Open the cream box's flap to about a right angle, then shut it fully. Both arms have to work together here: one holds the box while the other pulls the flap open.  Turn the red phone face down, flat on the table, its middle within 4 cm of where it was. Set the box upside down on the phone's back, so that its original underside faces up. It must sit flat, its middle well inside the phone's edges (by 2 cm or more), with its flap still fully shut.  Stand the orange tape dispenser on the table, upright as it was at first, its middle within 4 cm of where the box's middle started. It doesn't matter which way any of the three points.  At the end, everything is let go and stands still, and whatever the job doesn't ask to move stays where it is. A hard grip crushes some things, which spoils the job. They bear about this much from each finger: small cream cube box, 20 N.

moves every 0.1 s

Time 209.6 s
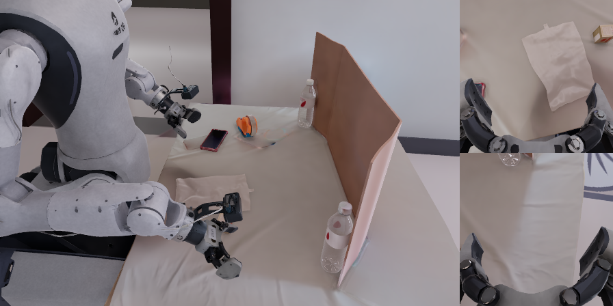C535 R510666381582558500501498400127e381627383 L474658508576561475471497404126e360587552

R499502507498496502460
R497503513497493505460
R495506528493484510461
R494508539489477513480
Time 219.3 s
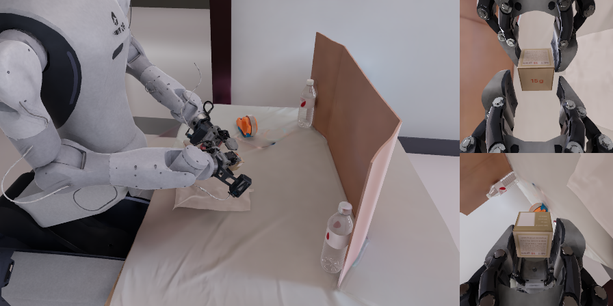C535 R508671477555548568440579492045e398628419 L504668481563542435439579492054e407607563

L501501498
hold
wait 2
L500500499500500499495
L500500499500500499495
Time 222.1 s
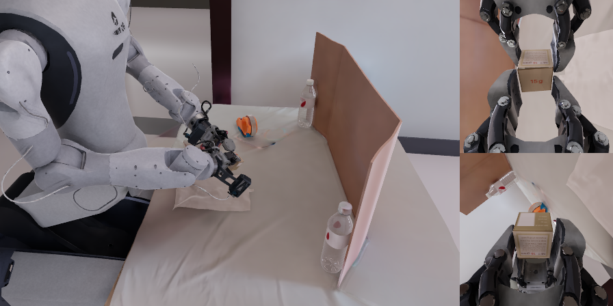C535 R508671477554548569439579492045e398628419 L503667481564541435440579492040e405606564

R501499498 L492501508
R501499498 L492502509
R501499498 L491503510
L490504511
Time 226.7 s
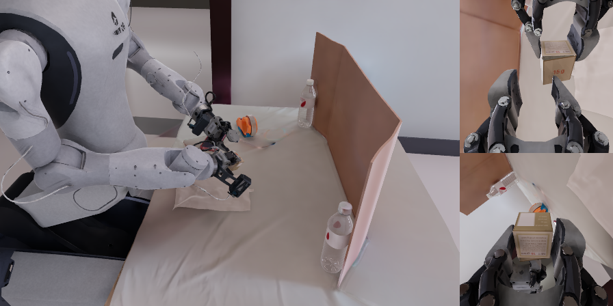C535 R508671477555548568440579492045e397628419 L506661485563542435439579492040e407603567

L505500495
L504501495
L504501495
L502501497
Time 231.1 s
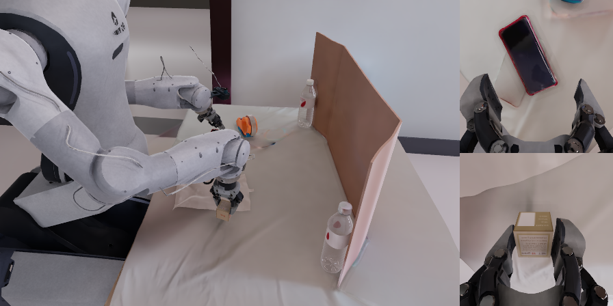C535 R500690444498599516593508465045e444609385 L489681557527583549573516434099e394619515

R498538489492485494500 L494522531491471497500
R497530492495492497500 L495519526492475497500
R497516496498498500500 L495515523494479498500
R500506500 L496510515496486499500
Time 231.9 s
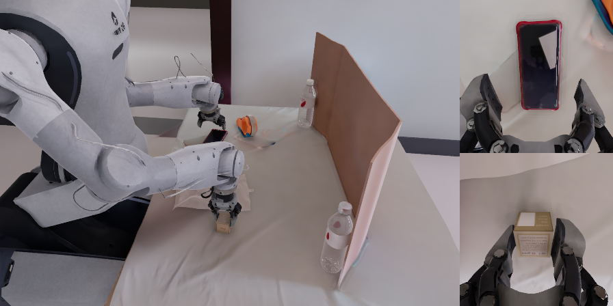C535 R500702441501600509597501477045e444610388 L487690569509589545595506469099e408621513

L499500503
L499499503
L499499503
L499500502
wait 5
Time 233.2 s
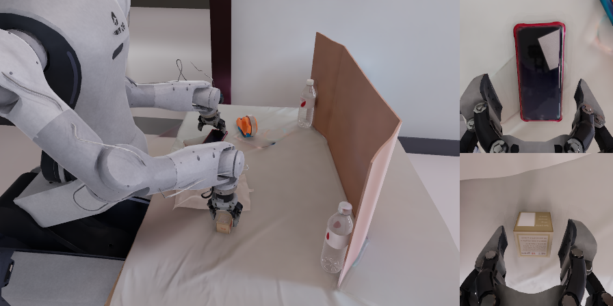C535 R500702441501600509597501477069e444610388 L487696571510589545595505469099e409621514

R500486500 L502517501
R500475500 L501512500
R503472501 L501509499e506500495
R502484500 L502505499e505500495
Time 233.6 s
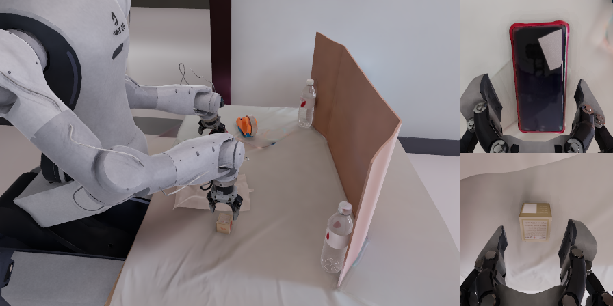C535 R499695442501600509597501478069e444609385 L487702572510589545595505469099e412621513

R501487500 L501505497
R500486498 L502505498
R502485499 L501505497
R501488499e507490492 L502504497
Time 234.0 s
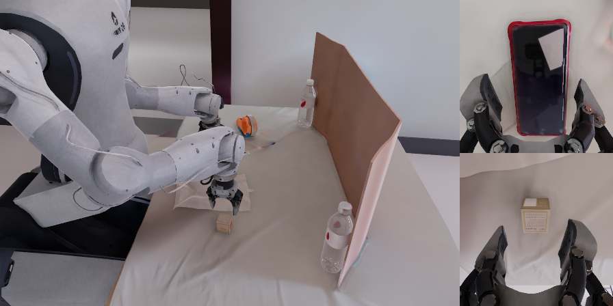C535 R499689442501600509597501478069e444609383 L487703572510589545595505469099e413621513

R501491500e508489493 L502503497
R502493498 L502503497
R500494499 L501502497
R499494498 L501502497
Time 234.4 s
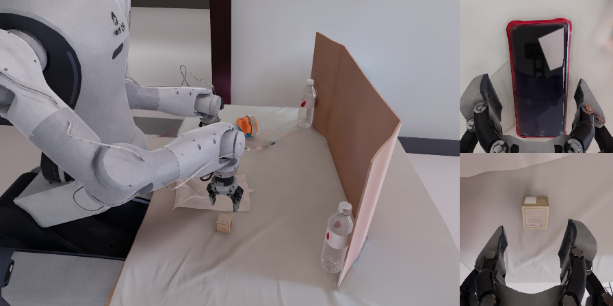C535 R500686442501600509597501478069e446605381 L487704572510589545595505469099e413621513

R500494498 L501502497
R501494499e507490494 L501503497
R501496499e507490495 L502502497
R501498497 L502501497
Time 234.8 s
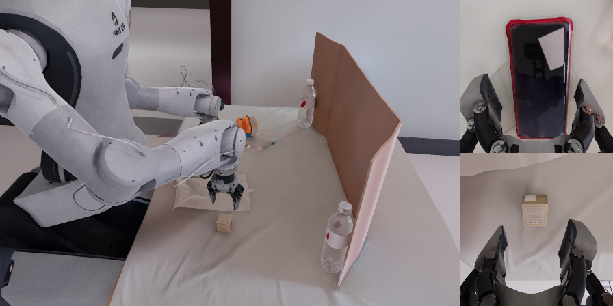C535 R500684442502600509597500477069e448603380 L487705572510589545595505469099e413621513

L502500498
L502500498
L501501498
L500501498
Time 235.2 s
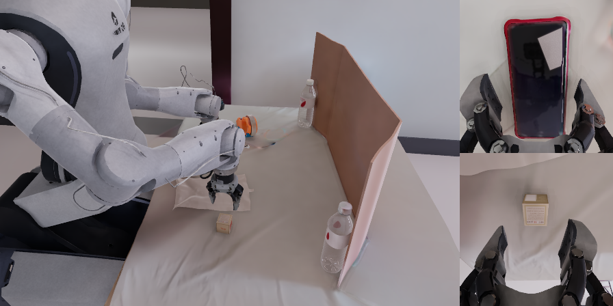C535 R500684442502600509597501478069e448603380 L488705571510589545595505469099e413621513

hold
hold
hold
L500502500
L500503500
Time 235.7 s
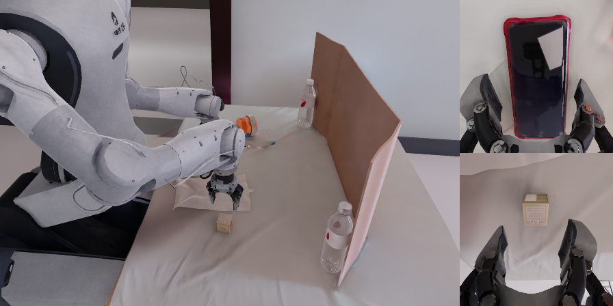C535 R500684442502600509597501477069e448603380 L487705571510589545595505469099e414621512

L500504499
L501504500
L501505500
L501504500
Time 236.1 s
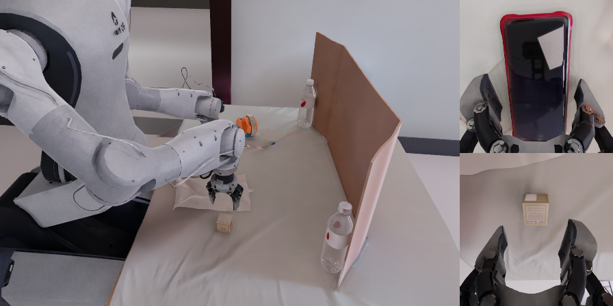C535 R500684442502600509597501477069e448603380 L488707571510589545595505469099e414621512

L501504500
L501504501
L500504500
L500500500
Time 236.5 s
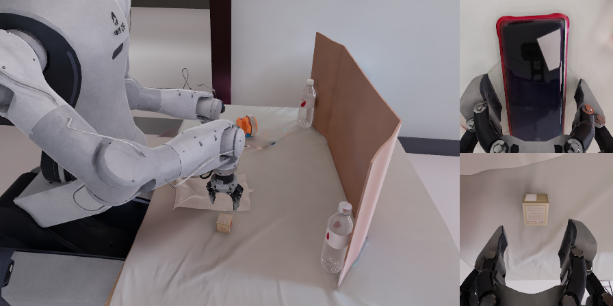C535 R500684442502600509597501477069e448603380 L489708571511589545595504469099e415621512

L500500500500500500500
hold
hold
L500500500
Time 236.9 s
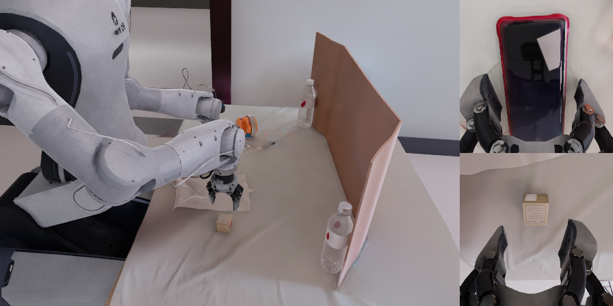C535 R500684442502600509597501477069e448603380 L489708571511589545595504469099e415621512

L500498500
hold
hold
hold
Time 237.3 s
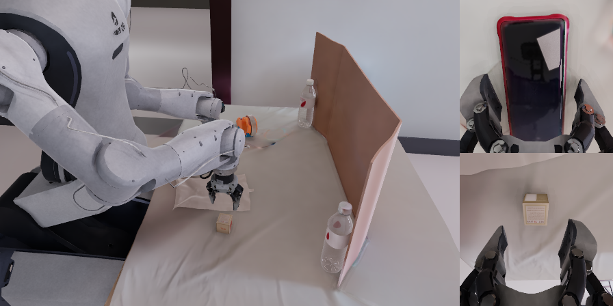C535 R500684442502600509597501477069e448603380 L489707571511589545595504469099e415621512

hold
L500500500500500500460
L500500500500500500460
L500500500500500500460
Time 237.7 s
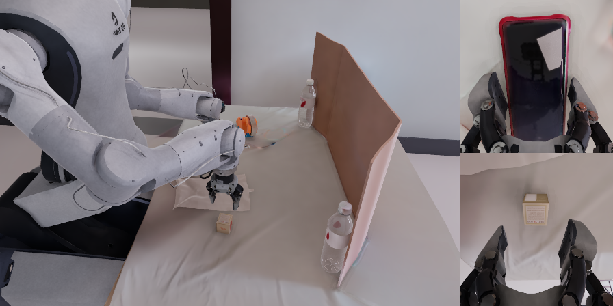C535 R500684442502600509597501477069e448603380 L489707571511589545595504469083e415621512

L499501500500500500460
L499501500500500500460
L499501500500500500460
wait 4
R500498502501502501495 L500491497500502500490
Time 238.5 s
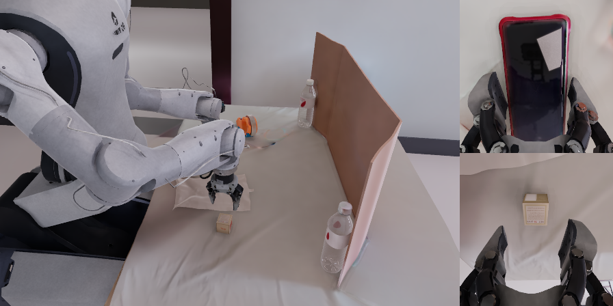C535 R499684442501600509597501477069e448603380 L488707571511589545595505468083e414621512

R500498502501502501495e502498500 L500491497e492501503
R501496503502502502491 L503485498501502499490
R500490507505506505491 L504468492502511498490
R500485512508511507491 L507452485503519497490
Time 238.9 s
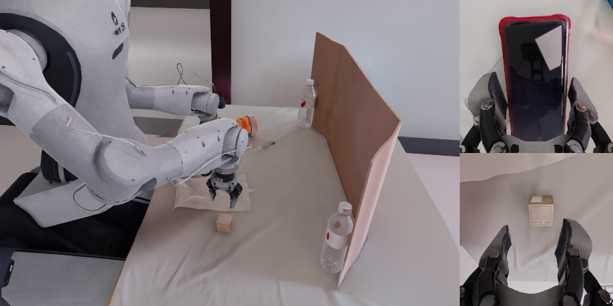C535 R498682443497599513596506473059e448602380 L488701568514589544592504462083e409621513

R501482515510513508491 L507459478504527495490
R500482515510513509492e506490496 L507471476504532494490
R499482514510513509495e506489495 L502481476503532495490
R502482510509512508500 L504483478504532495490
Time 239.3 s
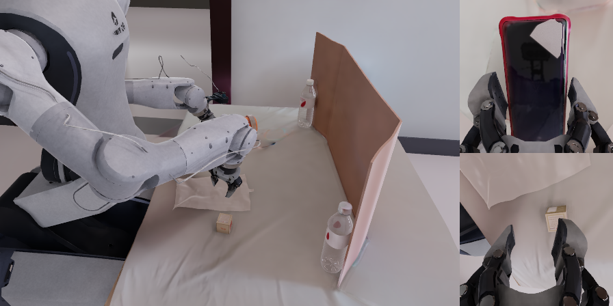C535 R498674450487594531586526456049e450600378 L491688557541585534563501423083e390618518

R501483512510512508500 L504484478504533495490e466487531
R501483513510513509500 L504484477503533495490e470486535
R499483513510513509500e501496494 L503484478504533495490
R499483513510513509500e501495493 L504485476503532494490
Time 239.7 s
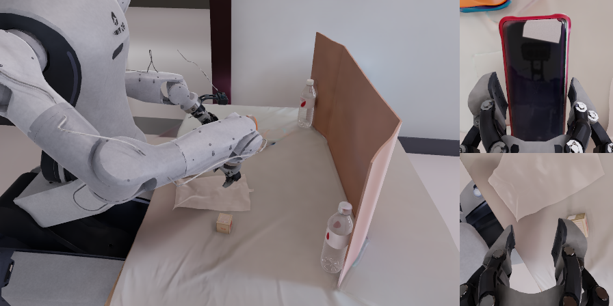C535 R497666456482586548572544446049e449600377 L492682546559580513520501402083e379612531

R500483511508512508500 L504485476502532494490
R500483513509512509500 L504485476501533495490
R500482515511513509500 L504484477501533495490
R500483514511513509500 L504484477500533495490
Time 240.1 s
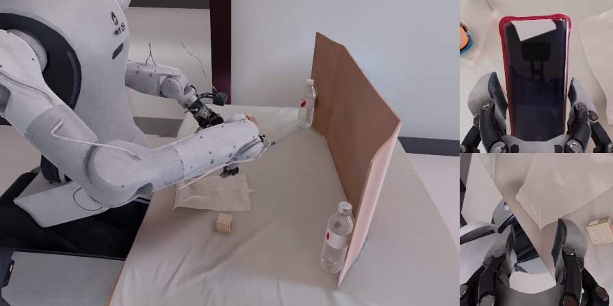C535 R497659461481576562555561442049e448600375 L493676535563575482472501404083e378607546

R499482514510513509500e494502492 L504485476498533495490
R499482515510513509500e494502492 L504486477498532495490
R498484514509512508500 L505486478497532496490
R498485515510512509500 L506485477496532496490
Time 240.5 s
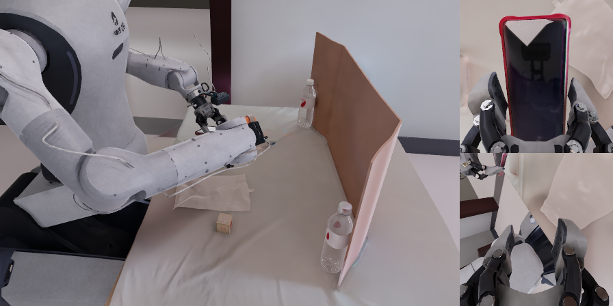C535 R496652467485564575535575443049e445603372 L493671525551570450431499428083e387602561

R499486518511513509500 L507484478497532495490
R499489520510513509500 L506485477497533495490e549482539
R498494525510512509500 L506486477496532496490e555480536
R499498530510512509500 L503488479498532497490
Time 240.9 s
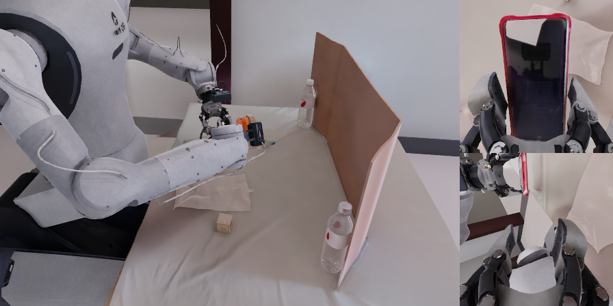C535 R496648474492552585517585449049e440607373 L494666516529564429407501462083e403597573

R498502529508510508500 L504489481498526497490
R498505525507508506500 L506489484497521497490
R500504517505505504500 L503494490499515498490e537480511
R499503511503503503500 L502497495500509499490
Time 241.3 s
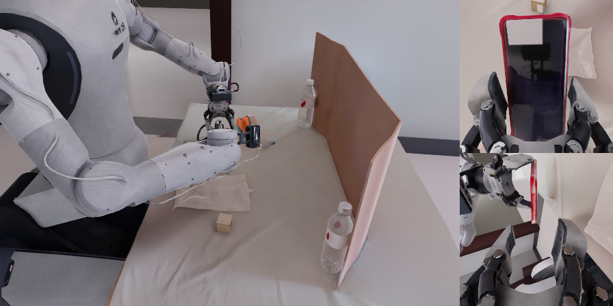C535 R495650485497543590503590457049e437613378 L495662509507561421400504494083e421591578

R502500505 L501498498500504499490
R501500502 L502498499
L502498500
L502497500
L502497500
L502497500
L502498499
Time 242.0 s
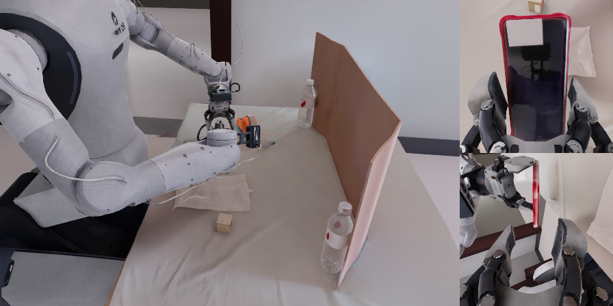C535 R496650486498542591502591458049e437613379 L495662509506561421400504496083e423590578

L501498499
hold
hold
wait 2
R500505510500500500495
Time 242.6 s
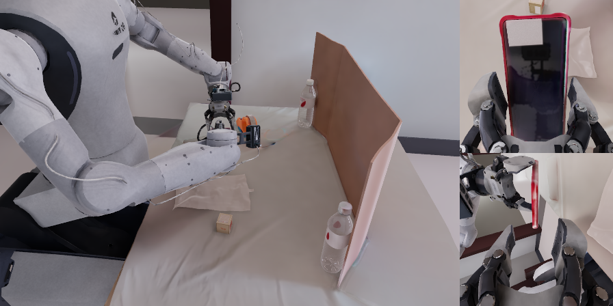C535 R496650486499542591502591458048e437613380 L495662509506561421400504496083e423590578

R499509520500500500495
R497507515500500500493
R498507512499500500495
R499509514
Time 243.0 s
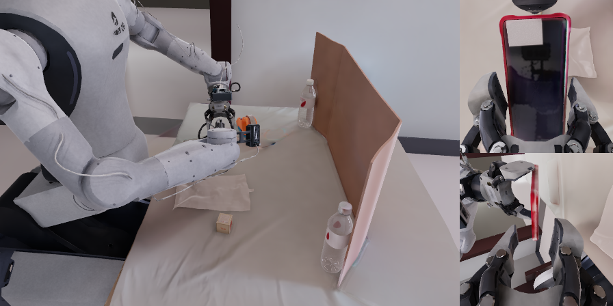C535 R496652492499542591502591458041e438614384 L495662509506561421400504496083e423590578

R497508516
R499505508
R499505506
R499505507
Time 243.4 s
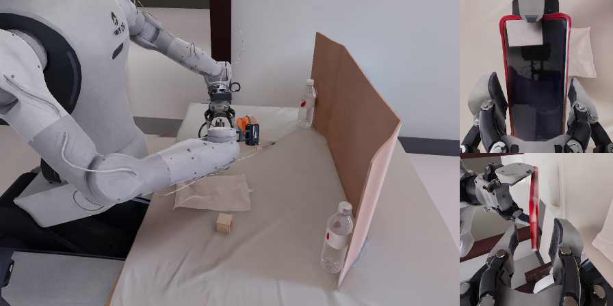C535 R496654497499542591501591458041e439614388 L495662509506561421400504496083e423590578

R498504508
R499504507
R499504507
R499504506
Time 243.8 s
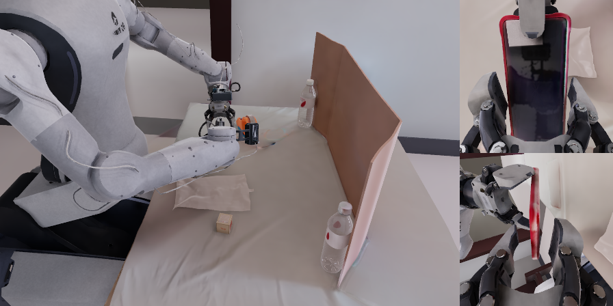C535 R496656500499542591501591458041e440614391 L495662509506561421400504496083e423590578

R499504506
R499503503
R499501501
R499501500
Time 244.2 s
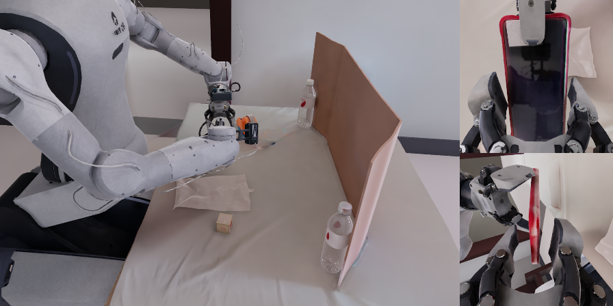C535 R496656501499542591501591458041e440614392 L495662509506561421400504496083e423590578

hold
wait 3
R500500500500500500460
R500500500500500500460
R500500500500500500474
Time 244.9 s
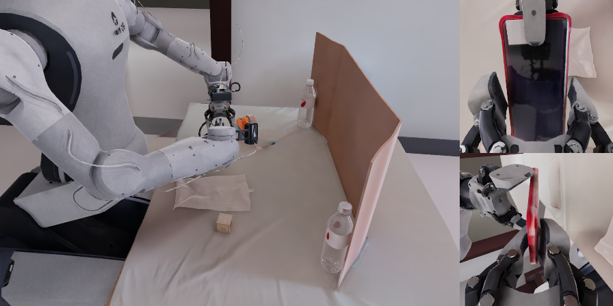C535 R496657501499542591502591458011e440614392 L495662509506561421400504496083e423590578

R500500500500500500490
R500500500500500500490
R500500500500500500490
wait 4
L500500500500500500540
L500500500500500500540
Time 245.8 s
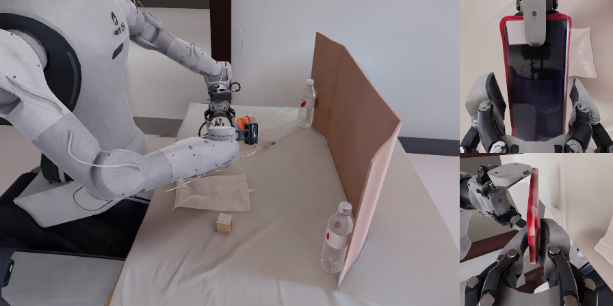C535 R496657501499543590502590457011e440614392 L495662509506561421400504496098e423590578

L500501500500500500538
L500501501500500500519
L500501501500500500505
hold
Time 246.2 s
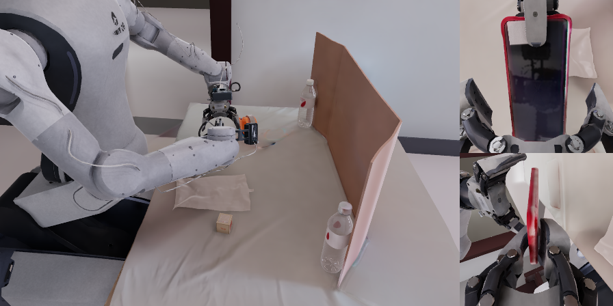C535 R496657501499543590502590457011e440614392 L495662509506560420400504496125e423590578

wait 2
L499495507
L498490514
R500500500501496491490 L498487518
R500500500501492482490 L498487517e507472514
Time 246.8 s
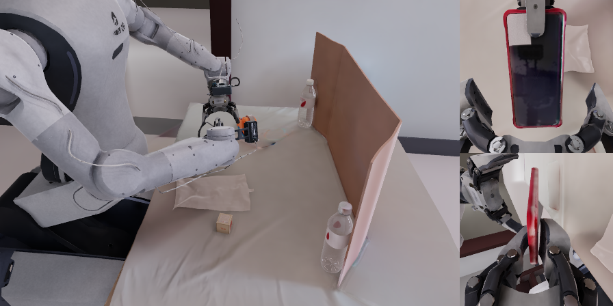C535 R496657501499542591512590459011e440614391 L495658514506560420400505496125e423585581

R499501500500486469490 L499492511e510474512
R499500500501481459490 L497499506
R498499501501478455490 L498500500
R498500500501477452490
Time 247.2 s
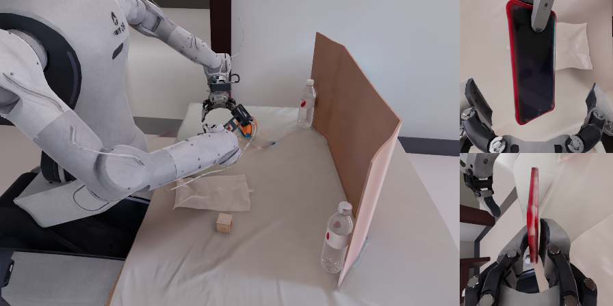C535 R496657501500542591572563471011e443611389 L495657516506561421400505496125e425579584

R498500500501476451490e505495497 Le508489503
R498500500501476452490e504496498 Le510486504
R499498502502477453490 L498501501
R499499501502477452490
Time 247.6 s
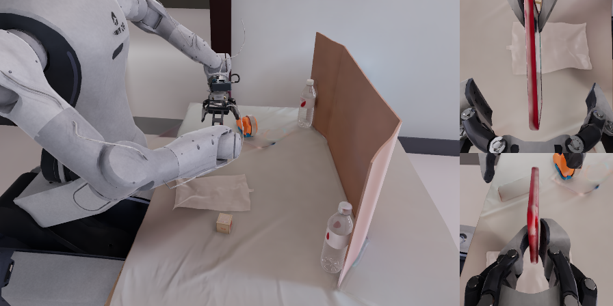C535 R496657501499542591600497503011e446608388 L495656516506561421400504496125e427576585

R498500500501477451490
R497499500501476450490
R496499500501476451490 Le508488503
R497500500501476452490 Le509488503
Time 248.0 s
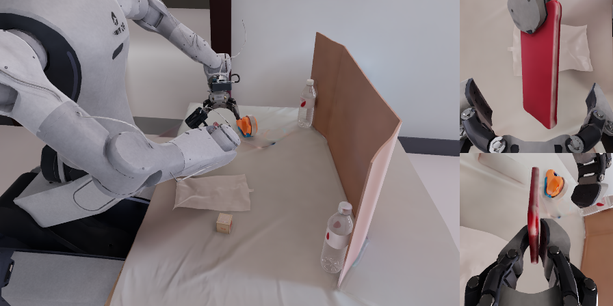C535 R496656501499542591565431532011e450602385 L495656516506560420400505496125e428575585

R497501500501478455490 L499504498
R498500500501479457490 L500505493
R497500501501484469490 L501507489
R498499501500490481490e502498501 L502508489
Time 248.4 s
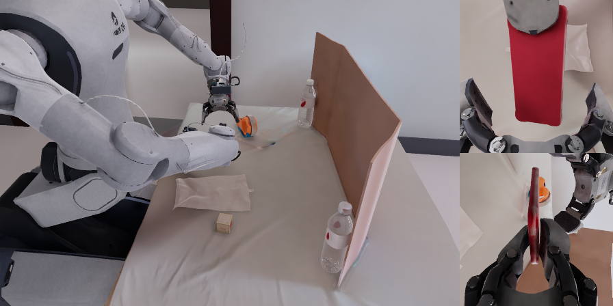C535 R496657500498543590512410543011e454597385 L495658513506561421400504496125e430576584

R499500501500493486490e500500500 L502507489
R499498502502495490490 L501506493e510497499
R499499501501498496490 L501505494e510495499
L500505497
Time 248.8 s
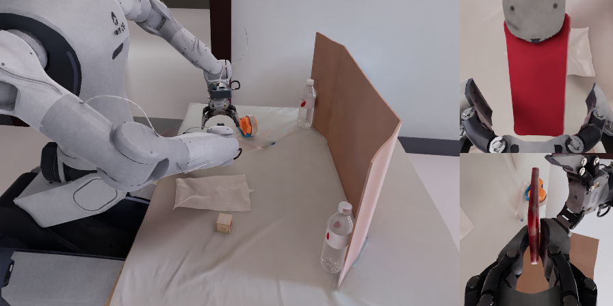C535 R495657501498542591499409542011e454597385 L495660510506560420400504496125e431577583

L501504497
L501504496
L501504496
L501504497
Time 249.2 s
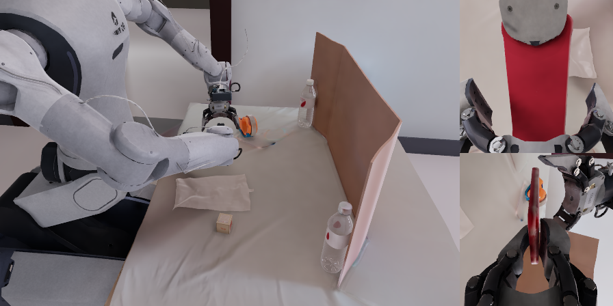C535 R496657501498542591499409542011e454597385 L495662508506560420400504496125e432578582

L501503498e507495500
L501502500e507494501
L500501502
L501500503
